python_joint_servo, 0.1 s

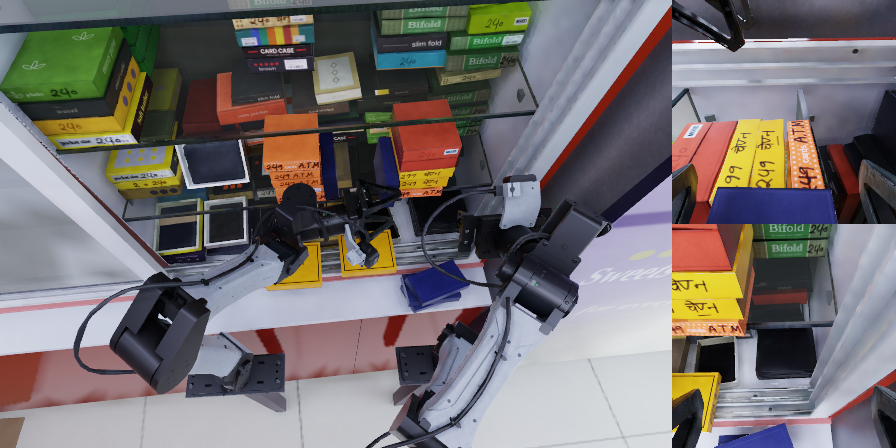R joints -41 40 66 -66 -35 -27, 193 -271 314, 85 2 -53, 3 -100 2, 98. L joints -39 79 41 38 41 90, 240 -106 271, 18 -98 -1, 0 1 -100, 97. Camera -147 15 896, 50 -2 -87, -5 -100 -1
right.servo_j([-0.711, 0.693, 1.158, -1.159, -0.604, -0.469])
right.gripper.move(0.098)
left.servo_j([-0.679, 1.370, 0.707, 0.655, 0.715, 1.574])
left.gripper.move(0.097)

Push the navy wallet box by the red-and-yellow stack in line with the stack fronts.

left.servo_j([-0.751, 1.286, 0.649, 0.609, 0.496, 1.568])
left.gripper.move(0.088)
